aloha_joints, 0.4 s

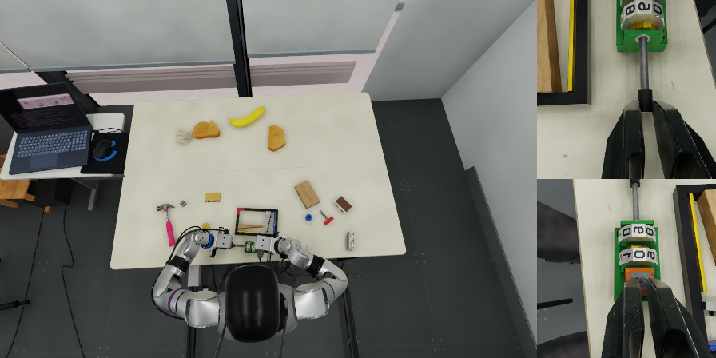R joints -19 -38 41 -36 5 58 41, 182 -10 50, 12 66 -74, 98 -19 -1, 6. L joints -22 52 -35 -2 -4 5 -68, 198 106 31, -10 -63 -77, -99 16 0, 9. Camera 68 -35 1104, 35 -2 -94, -7 -100 0
[-0.392, 0.907, -0.613, -0.033, -0.063, 0.094, -1.189, 0.12, -0.334, -0.666, 0.710, -0.623, 0.094, 1.018, 0.717, 0.07]

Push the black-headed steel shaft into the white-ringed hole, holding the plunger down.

[-0.398, 0.884, -0.634, -0.088, -0.044, 0.162, -1.170, 0.00, -0.334, -0.666, 0.710, -0.623, 0.094, 1.018, 0.717, 0.06]
